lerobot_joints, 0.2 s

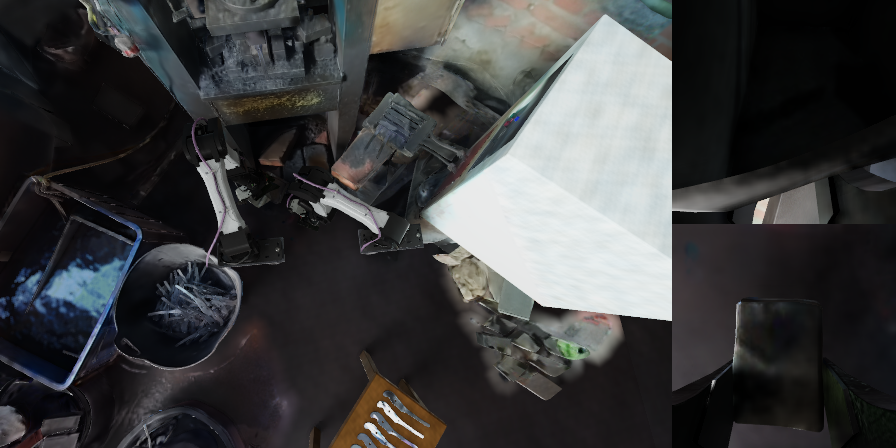R joints 55 178 63 49 -9 -12, 161 33 89, 11 43 -90, 94 -35 -6, 62. L joints 10 159 67 -7 24 -109, 312 183 197, -6 -43 -90, 85 45 -27, 39. Camera -92 -2 1323, 18 -6 -98, -10 -99 4
{"right_j1.pos": 54.7, "right_j2.pos": 177.6, "right_j3.pos": 63.2, "right_j4.pos": 49.0, "right_j5.pos": -9.4, "right_j6.pos": -12.2, "right_grip.pos": 71, "left_j1.pos": 10.3, "left_j2.pos": 158.5, "left_j3.pos": 67.0, "left_j4.pos": -6.9, "left_j5.pos": 24.4, "left_j6.pos": -109.0, "left_grip.pos": 44}

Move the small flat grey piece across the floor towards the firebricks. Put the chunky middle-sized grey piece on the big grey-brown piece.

{"right_j1.pos": 53.3, "right_j2.pos": 187.5, "right_j3.pos": 68.9, "right_j4.pos": 63.6, "right_j5.pos": -5.4, "right_j6.pos": -6.4, "right_grip.pos": 23, "left_j1.pos": 10.3, "left_j2.pos": 157.7, "left_j3.pos": 66.3, "left_j4.pos": -6.2, "left_j5.pos": 23.5, "left_j6.pos": -108.1, "left_grip.pos": 45}
